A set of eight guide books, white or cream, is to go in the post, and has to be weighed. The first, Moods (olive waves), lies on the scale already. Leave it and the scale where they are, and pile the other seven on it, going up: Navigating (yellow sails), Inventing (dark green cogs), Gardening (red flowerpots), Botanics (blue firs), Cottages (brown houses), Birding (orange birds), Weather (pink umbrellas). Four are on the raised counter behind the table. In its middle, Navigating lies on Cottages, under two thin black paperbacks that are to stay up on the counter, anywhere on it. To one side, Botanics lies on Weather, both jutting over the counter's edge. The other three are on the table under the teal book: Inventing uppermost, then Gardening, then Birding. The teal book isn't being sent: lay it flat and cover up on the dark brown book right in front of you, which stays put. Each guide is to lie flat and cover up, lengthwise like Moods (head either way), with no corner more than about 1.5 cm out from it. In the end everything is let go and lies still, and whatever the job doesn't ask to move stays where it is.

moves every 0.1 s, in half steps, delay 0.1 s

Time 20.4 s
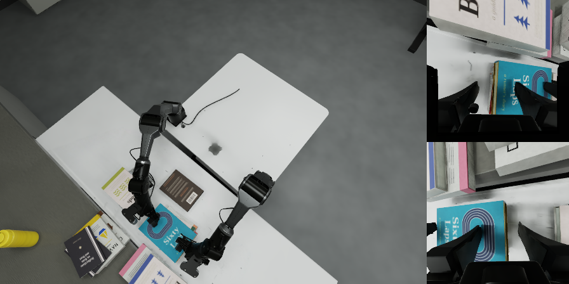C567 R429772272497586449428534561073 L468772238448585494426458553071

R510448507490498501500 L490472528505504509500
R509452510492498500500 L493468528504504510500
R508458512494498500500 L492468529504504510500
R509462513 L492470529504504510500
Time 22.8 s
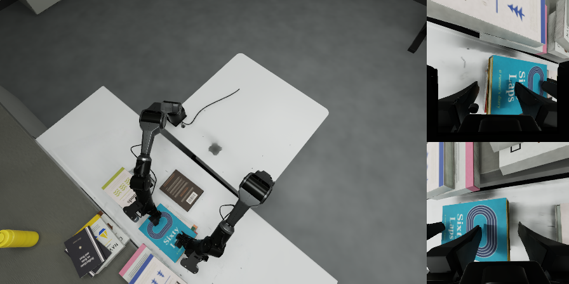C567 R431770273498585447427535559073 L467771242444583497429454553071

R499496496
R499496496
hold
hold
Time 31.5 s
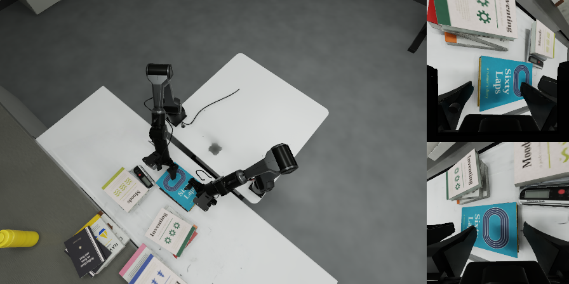C567 R444771324499582443428539557094 L476773297443582500430452553095

R476516509507504505500 L508510473493498495500
R486514505506502503500 L505508485494500497500
R493512504 L503508492
R497508503 L502508496
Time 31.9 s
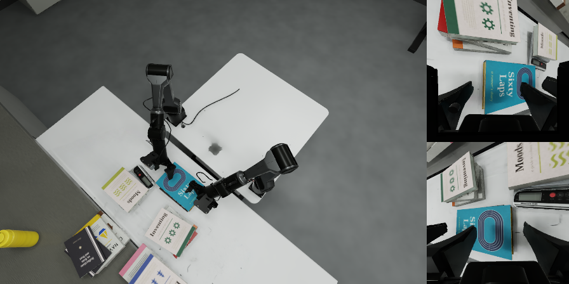C567 R441772325497583445428537559094 L477773295444583497430455555095

R500504503 L500506497
L501504499
hold
hold
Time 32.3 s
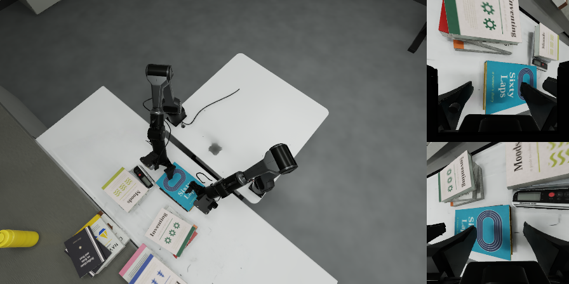C567 R440773325497584445428536560094 L477774294444583497430455555095

hold
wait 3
R501458499 L496456501
R501416499 L494412503
R491380487497498503500 L479382486501496504500
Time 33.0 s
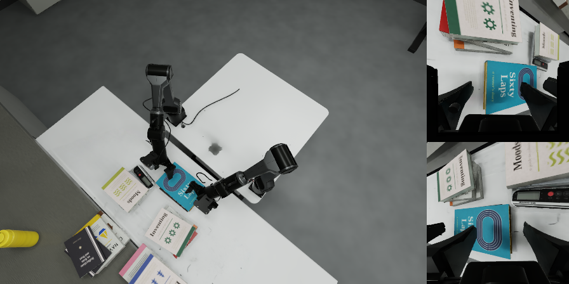C567 R440769326497585447429535561094 L477770294445583497430455555095

R478366476493498507500 L469374469498494507500
R462396462490496512491 L461410460498494510494
R450428451488496519491 L456444459498494510494
R444452445488496522494 L458472463498494507500
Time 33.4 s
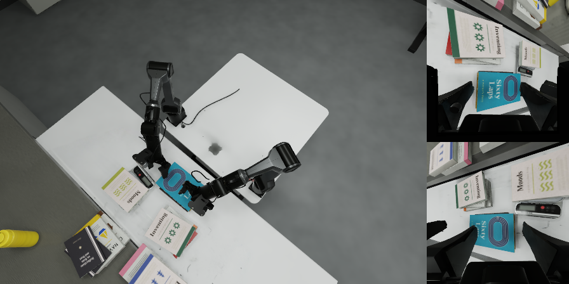C567 R436752320494582443426535558086 L470754288441580494430452553090

R440468438488494522491 L453480464500496508495
R438472432486494523492 L449476462498496513495
R438472429482494525500 L446474460497494514500
R437468425481494526492 L447472457495494515495
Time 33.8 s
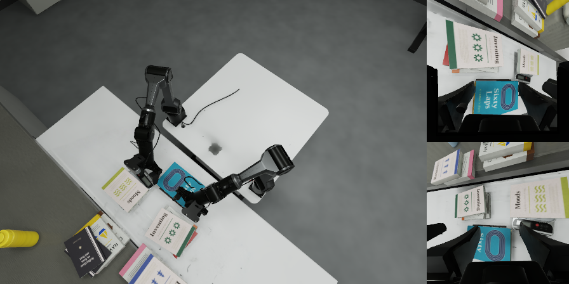C567 R427751311487579441421528555078 L464754283439579493430451551085

R435464424478494526492 L445470455495494515500
R437460425478494526495 L448468455496494517500
R435456424476494527491 L447466457495494518500
R435454424476494527492 L445464455495494518500
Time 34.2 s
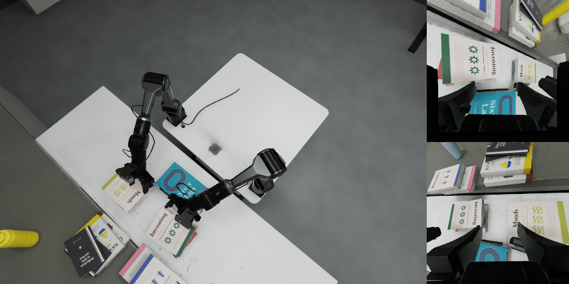C567 R418750301480574436417522551067 L456754276436576490431448550081

R435452427476494527500 L447462457495492518500
R435448427476494527492 L447460457495492518492
R434442425475494529492 L447458457495492518492
R435438427475494529495 L447456457494494520500
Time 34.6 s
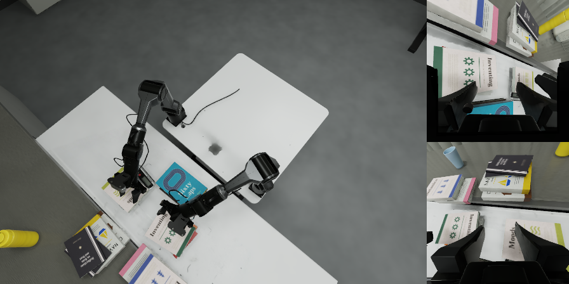C567 R408751290474568432414515548056 L448753269433573487431445548074

R435434427472494529491 L447454457494494520495
R435430427470492530492 L448450455492494521500
R438428429470492530500 L449448457494492520500
R438430429472494529494 L449446457492492521500
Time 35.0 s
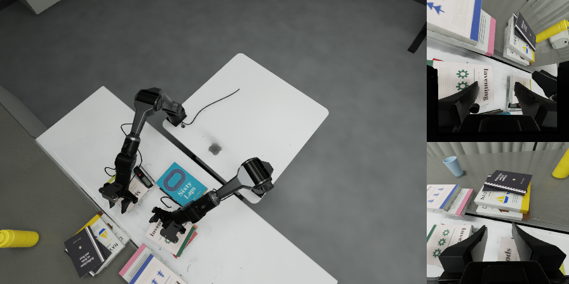C567 R398751279469561427410507544048 L440753262430570485433443546070

R438430427472496526494 L448444455493492522500
R441430430471496524500 L451442455493492522500
R442442434474496522500 L451438455493492522492
R443450438474498519500 L448434455492492524492
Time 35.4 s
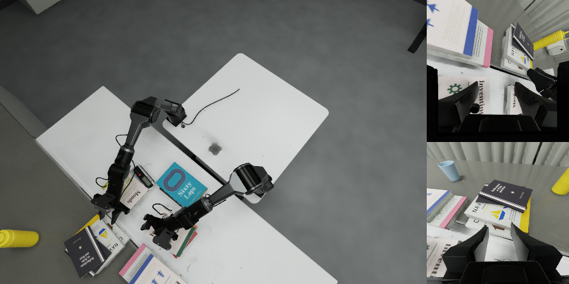C567 R389754268466555424409500541043 L432753256427566482434440545066

R447452443475498515500 L451430458492492524500
R463454460475500512500 L449428457492492524495
R478464479478500509500 L452424457492492524500
R486476491483500508500 L456422459492492524500
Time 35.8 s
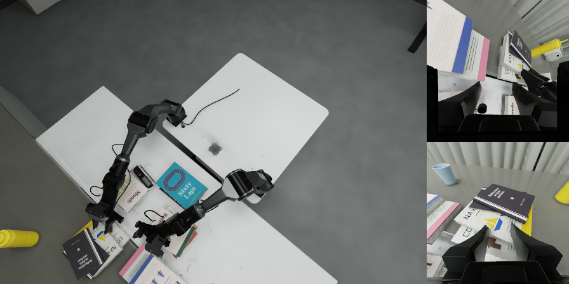C567 R384756261465549420408499540043 L424753249425562479436437543059

R490478498487500507500 L471424472492494521500
R490484501490500504500 L477422475491494519500
R493488504493502504500 L478420479491496519500
R491494505494502503500 L480418478489496521500
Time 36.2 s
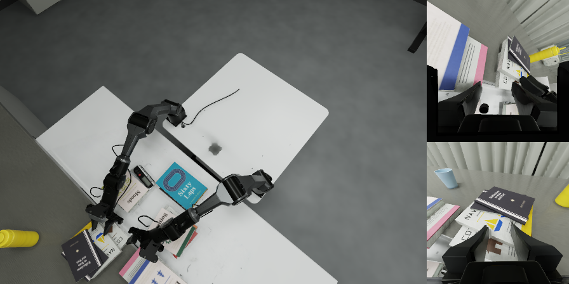C567 R383756260464545418408499540043 L419754245423560477436435542058

R491496505 L484418482491496519500
R493498507 L485418484489496518500
R493498507 L491414490489496518500
R493500507 L491414490489496518500
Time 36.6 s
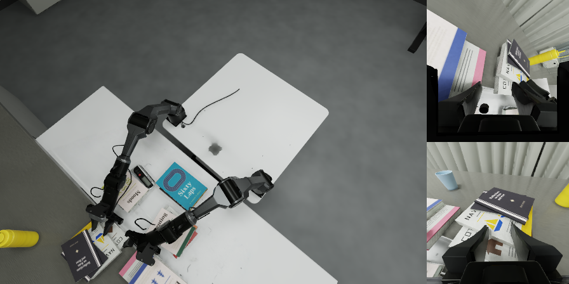C567 R383756260464544418408500540043 L416754242423559476437434541058

R493504507 L491414490491498519500
R494506508 L488412487491498519500
R494506508 L492412491491498519500
R494504508 L496412496489498518500
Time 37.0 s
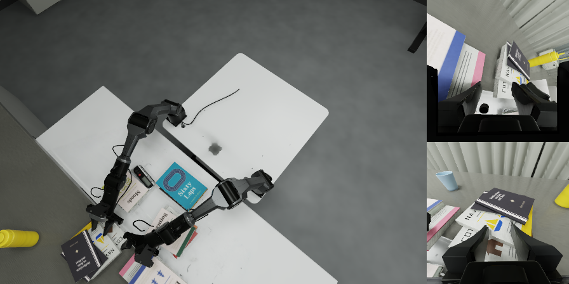C567 R383756260464543417408500540043 L415754240422558475437434541058

R494504508 L500412500491498517500
R494506508 L500412500491498517500
R494506508 L500410500491498517500
R494504508 L500412500491498517500
R494504508 L500420500492498515500
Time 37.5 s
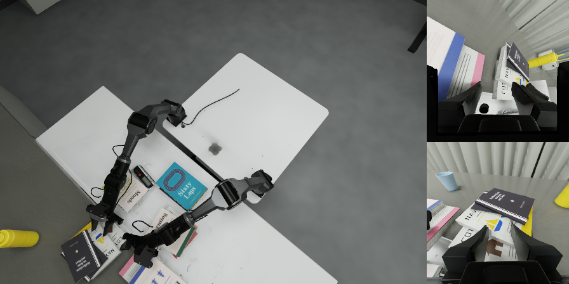C567 R383756260464543417408500540043 L414752240421556474438433541058

R494506508 L501436501492500512500
R494506508 L500464500495500507500
R494504508 L500490500
R494504508
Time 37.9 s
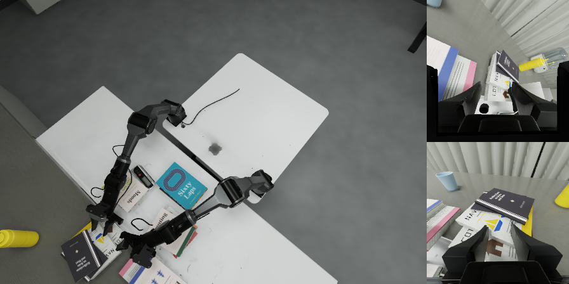C567 R383756260464543417408500540043 L414743240419551472442431543058

R494504508 L500506500
R494506508 L500506500
R494506508 L500504500
R494504508 L500504500
R494504508 L500504500
R494506508
R494506508
R494504508
R494504508
R494506508 L478512493500500500479
R493506507 L455520487499500501479
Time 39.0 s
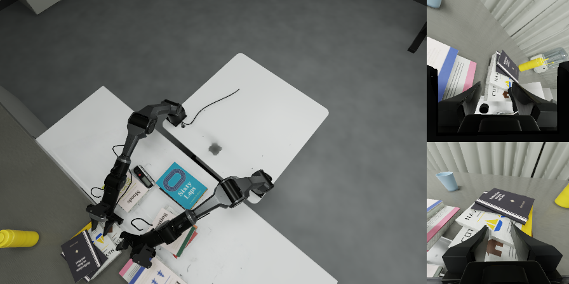C567 R383756260464543417408500540043 L414743240418550472442431543049

R493506507 L440528485499500501471
R493506507 L437534487499502499482
R493506507 L441532495499502499478
R494506508 L445524496499502499487
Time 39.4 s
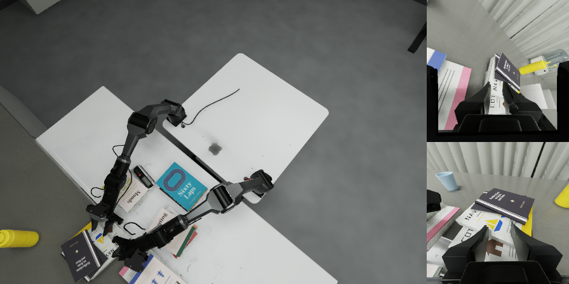C567 R383756260464543417408500540043 L404748236418549471443431544015

R492504497500500503500 L466530499499500499493
R488504487497500503500 L484538501
R485502478496500504500 L497540503
R485504475494500505500 L499540501499502499500
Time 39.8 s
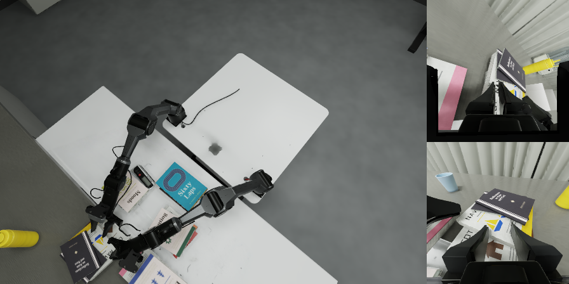C567 R382756257463541416408500540043 L400756235419551471442431544005

R488502475494500505500 L498522504
R488502475494498505500 L498504504
R488502475493498504500 L500506506
R488502475494498505500 L500502506
